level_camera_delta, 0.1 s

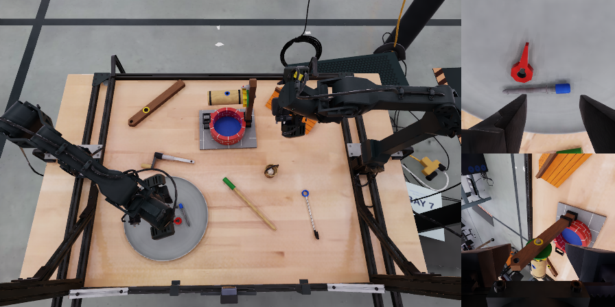R 151 686 429, -37 72 59, 4 65 -76, 79. L -165 876 158, 33 94 4, -26 5 96, 41. Camera 933, 2 93 36, 100 -2 0

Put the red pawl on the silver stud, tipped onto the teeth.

R500500500500500500501 L499502472506523499501
